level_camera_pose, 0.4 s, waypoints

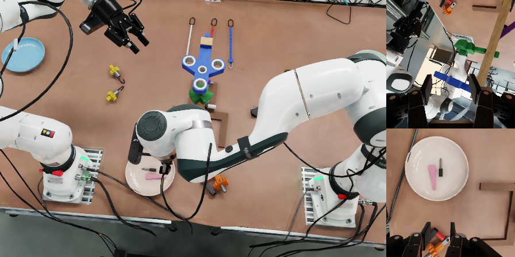R -65 922 285, 4 99 11, 14 -11 98, 33. L -154 727 588, 67 48 -56, 42 38 83, 56. Camera 1153, 1 92 39, 100 -1 0
R484730321504599511514489598033 L461682397567548444542538583056

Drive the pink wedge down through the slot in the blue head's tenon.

R456764320501600497502503600032
